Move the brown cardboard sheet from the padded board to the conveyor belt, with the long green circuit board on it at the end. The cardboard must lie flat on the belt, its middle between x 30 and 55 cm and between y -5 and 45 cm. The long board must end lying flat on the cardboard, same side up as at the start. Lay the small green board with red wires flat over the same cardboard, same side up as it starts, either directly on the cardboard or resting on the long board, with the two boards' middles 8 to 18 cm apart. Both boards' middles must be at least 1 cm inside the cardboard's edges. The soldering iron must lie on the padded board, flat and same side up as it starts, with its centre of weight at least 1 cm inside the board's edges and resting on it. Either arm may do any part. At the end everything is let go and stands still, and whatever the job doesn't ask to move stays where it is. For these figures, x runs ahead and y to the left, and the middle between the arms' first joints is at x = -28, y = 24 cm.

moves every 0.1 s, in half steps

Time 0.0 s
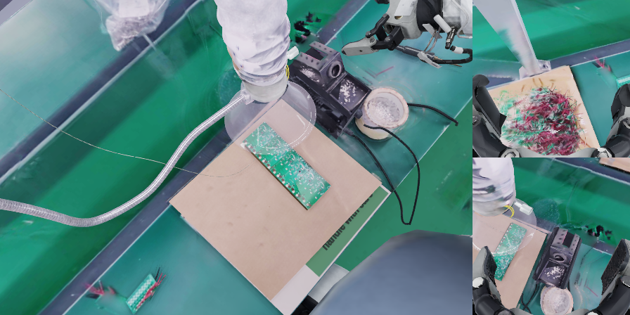C573 R544654357425559531536497593121e628655281 L411678206455558568583500555120e506668131

L518518518492516500460
L538536538483532500460
L559558560473550501460
L575572573467562501472
L582578580463566500484
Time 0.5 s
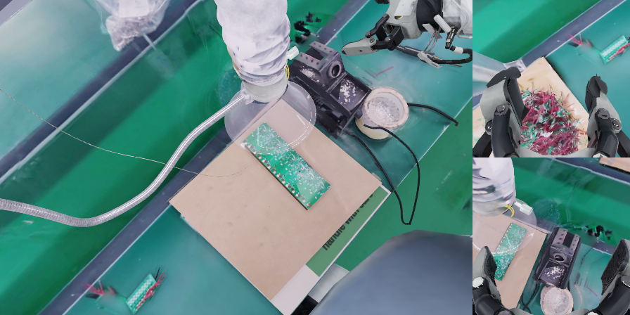C573 R544654357425559531536497593121e628655281 L425691218481572567598508519065e494667128

L582578582463568500494
L582576585465570501500e363480520
L582576582465570501500e358478544
L579578577463570503500
L577576581463568503500
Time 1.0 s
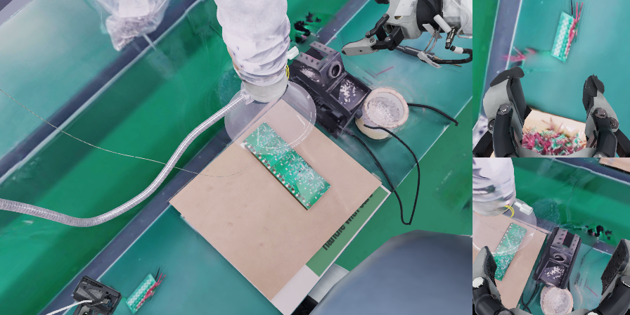C573 R544654357425559531536497593121e628655281 L445711238515591539590504456061e466665139

L559578568473550501500e434500604
L542582551483536500500e459496578
L517576517490518501500
L510558507497506500500
L504532499e491494503
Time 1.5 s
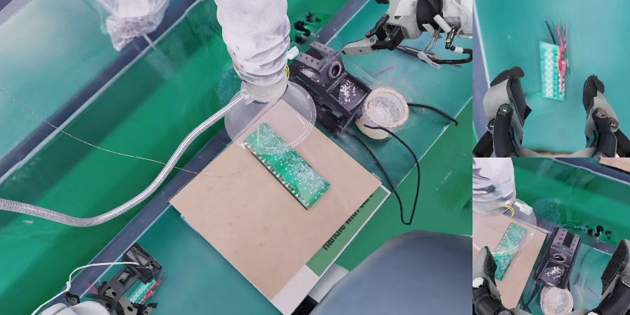C573 R544654357425559531536497593121e628655281 L453728246522594526578499438061e459666154

L507512499e486490500
L496502499
hold
hold
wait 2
L499504501
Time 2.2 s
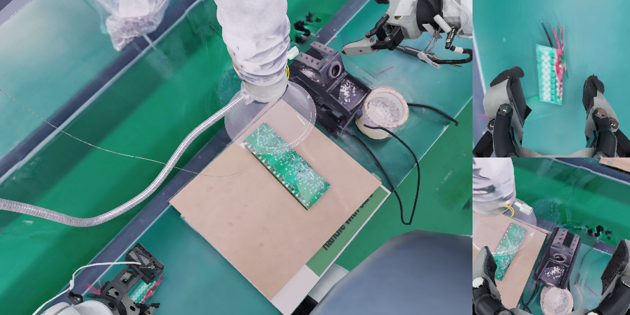C573 R544654357425559531536497593121e628655281 L453729246522594525578499437061e457665154

L497508503
L500510503e476484504
L501510504e467478504
L493512499499504501500
L496512501
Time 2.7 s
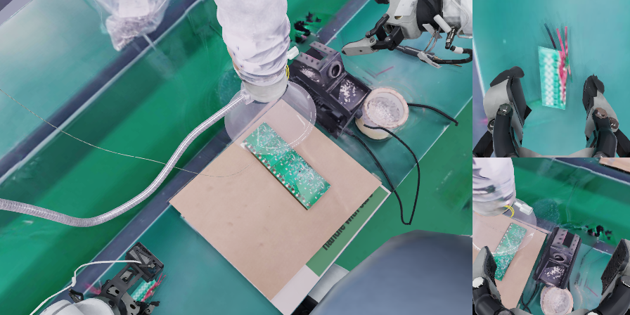C573 R544654357425559531536497593121e628655281 L452732247522594525578499437061e453662154

L497512503
L500512506e473480507
L501510504e467474507
L493510496
L499508499
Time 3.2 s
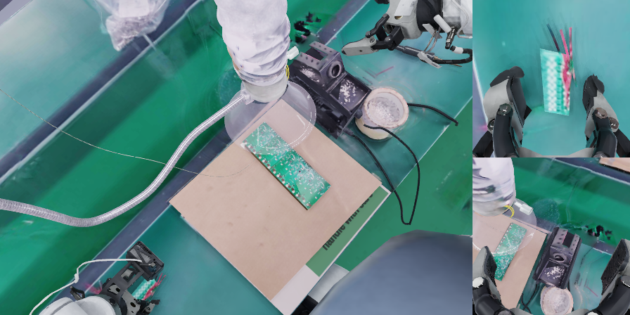C573 R544654357425559531536497593121e628655281 L452734248522594525577499436061e450659155

L499508499
L500506500e480484506
L500500500
L500500500500500500500
hold
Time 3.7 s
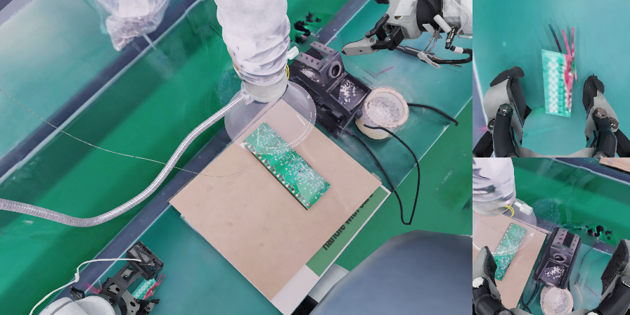C573 R544654357425559531536497593121e628655281 L452735248523594526577499437061e447657156

hold
hold
Le508508500
L503500500500500500460
L503500500500500500460e487488501
L504502499500500500465e482482501
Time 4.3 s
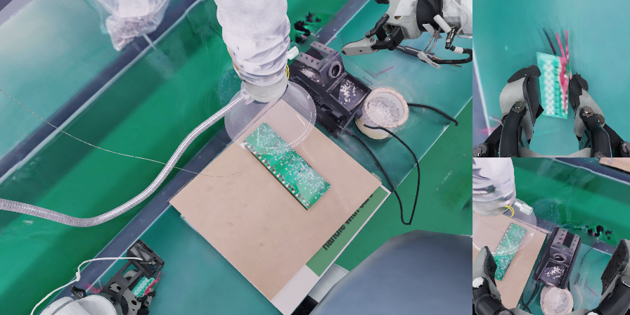C573 R544654357425559531536497593121e628655281 L452735249523594527578499437030e447657156

L499502496499502501484
L499502496497502500485
L499502496499500499485
L499502496
L499502496
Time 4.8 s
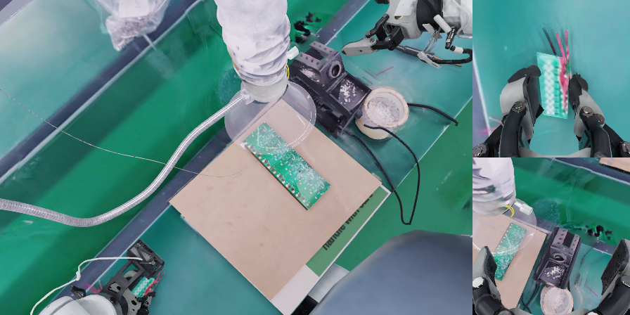C573 R544654357425559531536497593121e628655281 L452735249523594526578499437030e446656156

L499502496
L499502496
L499502496
L499502496
L499502496
L503474500
L507448501499502501490
L532436530504512501490
L556442548504522501490
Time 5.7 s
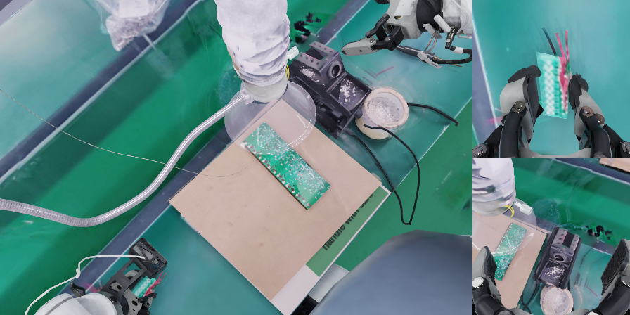C573 R544654357425559531536497593121e628655281 L456727249523594523575498433030e445654158

L593462566504532499490
L613476577504536499490e504506592
L620484578501538499490e509504603
L616486577501538501490
L617488578503538500490
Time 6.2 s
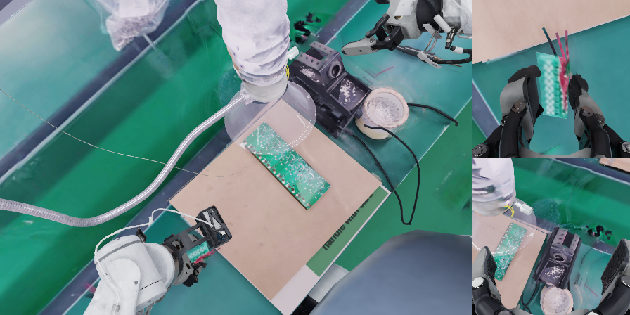C573 R544654357425559531536497593121e628655281 L483723266530594516550498413030e448656180

L618488577501540499490
L616488577500538500490e539474622
L616488577501538501490e547464622
L601498568503536503490
L596508563501532501490
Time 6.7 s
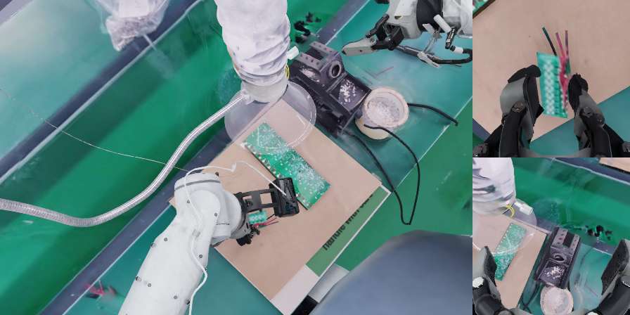C573 R544654357425559531536497593121e628655281 L511722284535594505519498402030e461652206

L569528544500522500490
L538542533500514503490
L511546514499506504490
L503534506
L501516501e503488511
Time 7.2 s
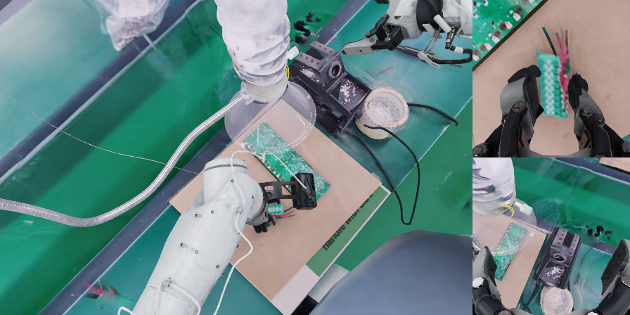C573 R544654357425559531536497593121e628655281 L518732288534594502511498401030e470647218

L507504501e499486510
L501496507
L503496506
L503496506
L503496506
L503496506
L504496504
L503496503
L503496503
L503496503
L503496503
L503496503
L503496503
L503496503
L503496503
L503496503
hold
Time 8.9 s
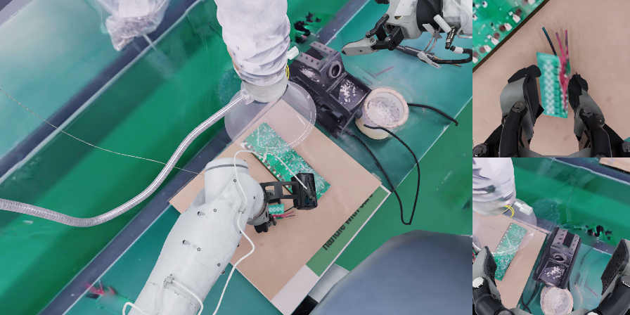C573 R544654357425559531536497593121e628655281 L519732289534594502511498401030e470645219

hold
hold
L501500499501500499519
L501500499501500499519
L497502500500500500514
L494502500e493476513
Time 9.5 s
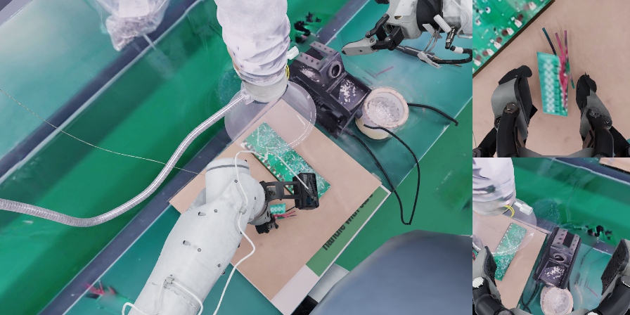C573 R544654357425559531536497593121e628655281 L520731289536593503511499401047e470645219

L496502499e493478513
L489504500
L496502499
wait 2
L496472496
L494442494499496499500
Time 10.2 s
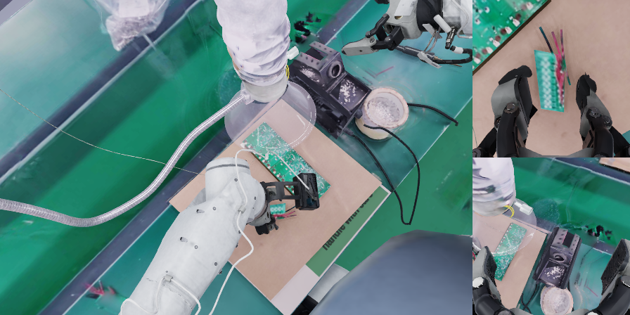C573 R544654357425559531536497593121e628655281 L519728288535594502511498401047e466641218

L480436480496482490500
L465448462492470483500
L444476435485454476500e403496422
L437492422482442470500e403506393
L426504410480440469500
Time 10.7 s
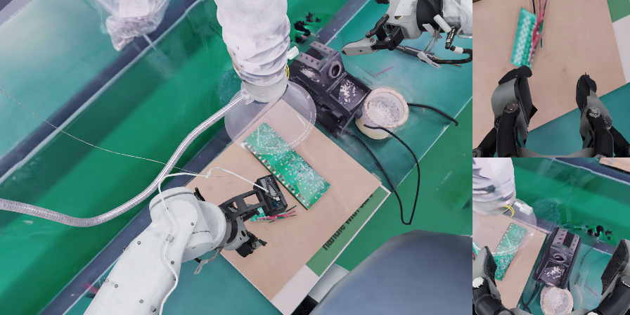C573 R544654357425559531536497593121e628655281 L508719275551585508545481413047e447640201

L431504408480438463500
L433500415479436459500
L431500422478438460500
L430498440480438460500e488516374
L431498453480440460500e501516387
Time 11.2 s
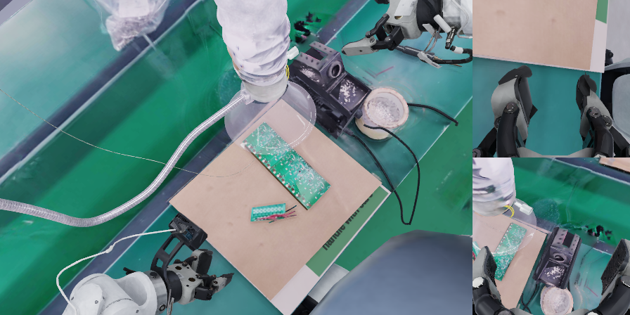C573 R544654357425559531536497593121e628655281 L491717257570566529570446454047e436644170

L429500485476438459500
L422504515473438462500
L415508550469440466500
L412512570468440467500
L417510593469442469500
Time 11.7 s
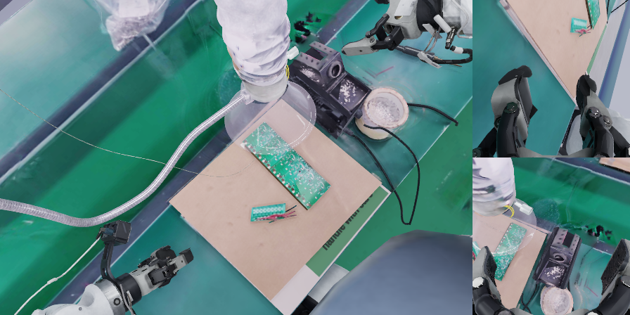C573 R544654357425559531536497593121e628655281 L471718268567553553557418510047e439647166

L417512599468444467500e528534562
L437522590475456474500e535534567
L459532575482464482500
L487546547489480489500
L504548530496492496500
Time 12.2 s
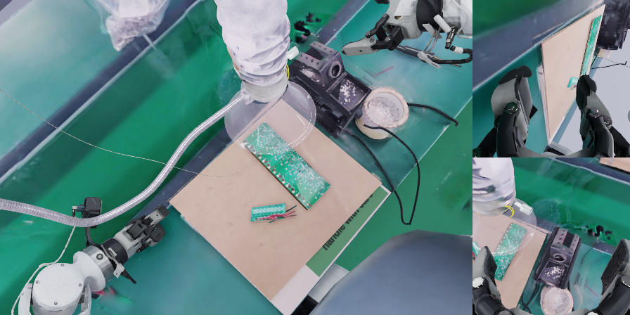C573 R544654357425559531536497593121e628655281 L460725286558551563534414538047e445653180

L506532511
L503514500
L497506497
L497504497
L500504497
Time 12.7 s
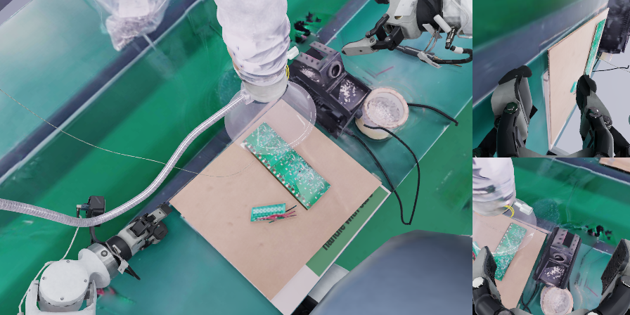C573 R544654357425559531536497593121e628655281 L461727287558552563534414539047e447655184

hold
hold
L500504497
L500504497
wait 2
L501506501500500500476
L503508506500500500476
L506506506500500500485
L506506506
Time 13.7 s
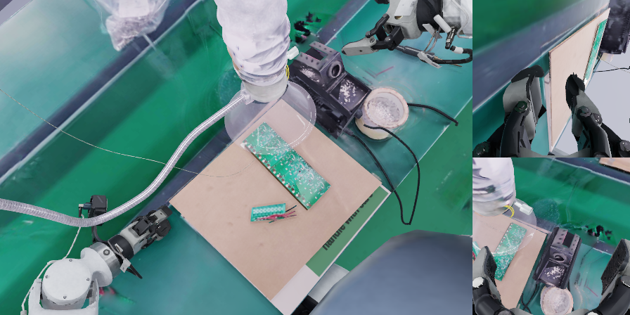C573 R544654357425559531536497593121e628655281 L462728288558552563534414539023e448655185

L504508507
L504508507
L504506507
L506508509
L504506507
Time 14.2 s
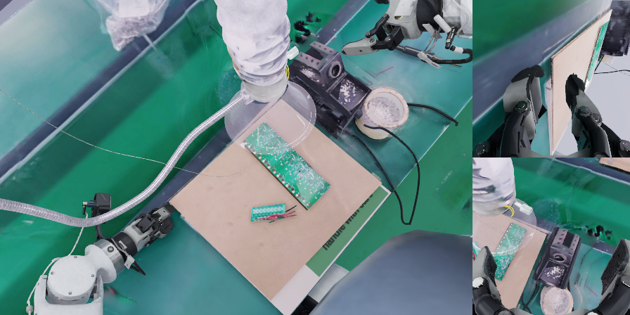C573 R544654357425559531536497593121e628655281 L463730290558551563533414539023e450655188

L504504507
L503506509
L504504507
L501504504
L499506501
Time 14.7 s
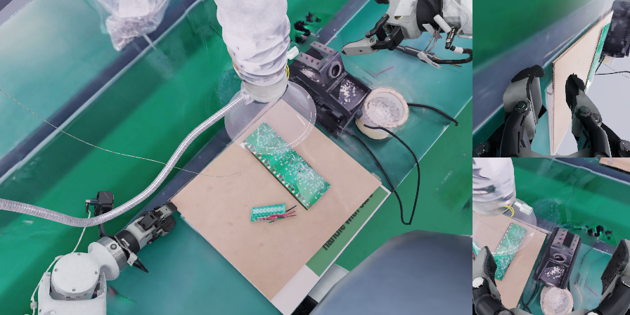C573 R544654357425559531536497593121e628655281 L463732291558551563534414539023e452656190

L501506501
L500506500
L500500500
hold
hold
